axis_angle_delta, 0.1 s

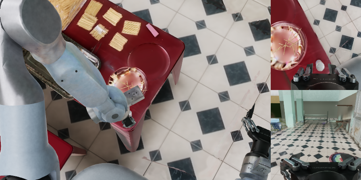R 547 -221 158, 96 11 -24, 12 -99 2, 103. L 310 168 43, 14 -10 -98, -50 -86 1, 42. Camera 122 26 1210, 23 14 -96, 52 -85 0

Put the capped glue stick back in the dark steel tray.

left position: 0.2 0.0 -0.1; rotation: 0.08 -0.13 -0.99 0.4; gripper: 0.5
